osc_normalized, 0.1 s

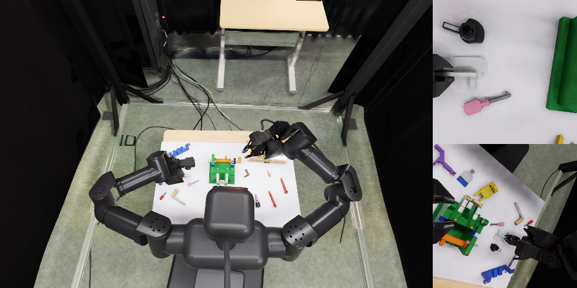R 390 -96 327, -18 60 -78, 89 43 13, 20. L 376 238 32, 4 -26 -96, -99 -14 0, 4. Camera -88 36 1337, 46 1 -89, 3 -100 1

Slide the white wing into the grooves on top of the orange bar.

[0.000, 0.000, 0.000, 0.000, 0.000, 0.000, 0.60, -0.005, -0.001, 0.024, 0.000, 0.000, 0.000, 1.00]
